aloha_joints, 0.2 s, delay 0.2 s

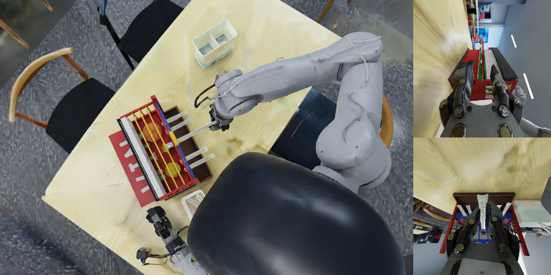R joints -44 -25 31 -125 151 8 -76, 306 -198 149, 9 19 -98, -90 44 0, 11. L joints 120 -95 -90 -91 4 -39 -18, 299 155 98, 95 -30 -1, 1 0 100, 33. Camera 196 -3 1179, 10 -13 -99, -80 -60 0
[2.094, -1.662, -1.567, -1.588, 0.068, -0.677, -0.320, 0.28, -0.772, -0.440, 0.546, -2.176, 2.633, 0.136, -1.319, 0.09]

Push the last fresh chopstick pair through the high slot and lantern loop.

[2.094, -1.662, -1.567, -1.588, 0.068, -0.677, -0.320, 0.27, -0.629, -0.674, 0.430, -2.058, 2.608, 0.049, -1.394, 0.08]
